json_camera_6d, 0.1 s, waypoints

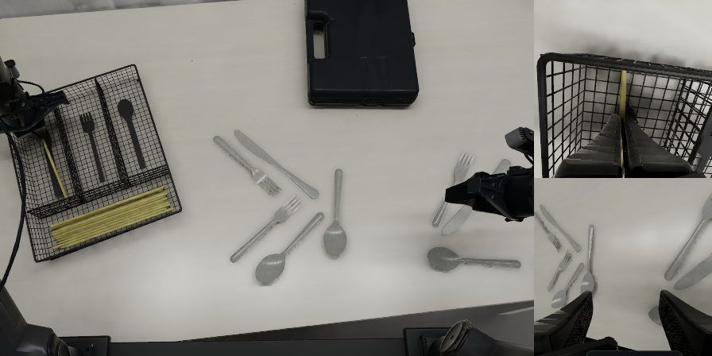R 313 32 750, -51 9 85, 85 22 49, 59. L -437 -87 921, -2 36 93, 88 -43 19, 4. Camera 849, 2 -37 -93
{"right": {"position": [0.313, 0.032, 0.750], "rotation": [0.145, -0.972, 0.187, 0.846, 0.220, 0.486], "gripper": 0.059}, "left": {"position": [-0.437, -0.087, 0.921], "rotation": [-0.469, -0.827, 0.310, 0.883, -0.431, 0.186], "gripper": 0.004}}

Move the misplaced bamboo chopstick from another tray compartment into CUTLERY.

{"right": {"position": [0.312, 0.031, 0.749], "rotation": [0.149, -0.972, 0.183, 0.847, 0.221, 0.483], "gripper": 0.060}, "left": {"position": [-0.436, -0.098, 0.893], "rotation": [-0.466, -0.831, 0.306, 0.885, -0.429, 0.182], "gripper": 0.000}}
